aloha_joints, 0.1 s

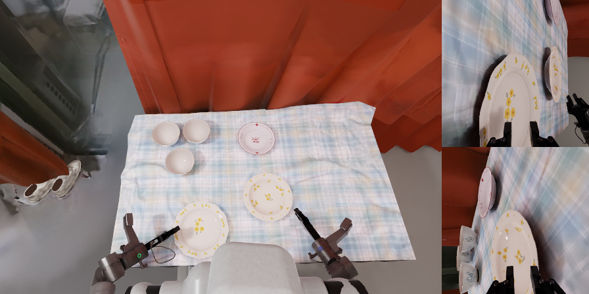R joints -58 13 24 -125 88 29 7, 282 -271 75, 86 34 -38, -27 -35 -90, 20. L joints 62 36 -26 -120 -87 46 -24, 226 225 71, 53 -74 -42, 8 -45 89, 21. Camera 59 51 1141, 45 -1 -90, -2 -100 0
[1.074, 0.620, -0.450, -2.101, -1.513, 0.799, -0.421, 0.30, -1.008, 0.222, 0.413, -2.182, 1.538, 0.499, 0.114, 0.28]

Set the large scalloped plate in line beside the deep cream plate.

[1.125, 0.613, -0.494, -2.071, -1.497, 0.799, -0.481, 0.32, -1.008, 0.222, 0.413, -2.182, 1.538, 0.499, 0.114, 0.29]
